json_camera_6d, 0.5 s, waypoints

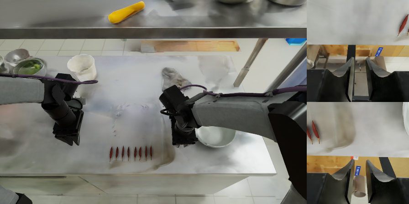R 99 150 616, 3 39 92, 100 -3 -2, 20. L -285 142 617, 1 59 81, 100 -2 0, 20. Camera 700, -1 -58 -82
{"right": {"position": [0.099, 0.150, 0.616], "rotation": [-0.016, -0.920, 0.391, 0.999, -0.027, -0.023], "gripper": 0.020}, "left": {"position": [-0.285, 0.142, 0.617], "rotation": [-0.015, -0.809, 0.588, 1.000, -0.015, 0.004], "gripper": 0.020}}

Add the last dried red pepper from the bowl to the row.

{"right": {"position": [0.098, 0.145, 0.612], "rotation": [-0.014, -0.928, 0.372, 1.000, -0.019, -0.010], "gripper": 0.021}, "left": {"position": [-0.285, 0.142, 0.617], "rotation": [-0.015, -0.810, 0.587, 1.000, -0.016, 0.004], "gripper": 0.021}}
